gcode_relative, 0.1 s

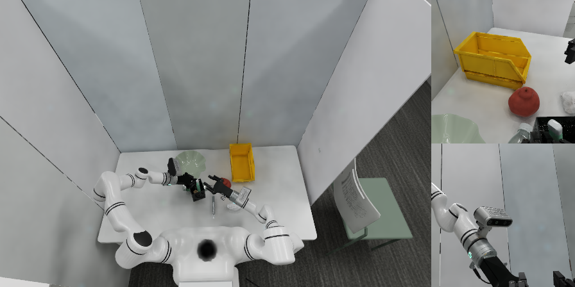R 365 2 251, 52 84 16, 85 -52 -3, 38. L 404 75 169, 23 -71 -67, -95 -31 0, 3. Camera -173 -30 1371, 57 -1 -82, -3 -100 -1

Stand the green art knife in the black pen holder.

T1 G91 G1 X-2.3 Y-8.3 Z3.6 A-0.1 B-0.1 C0.0 S61.7
T2 G91 G1 X-7.4 Y0.5 Z-8.3 A0.0 B0.2 C0.0 S0.0
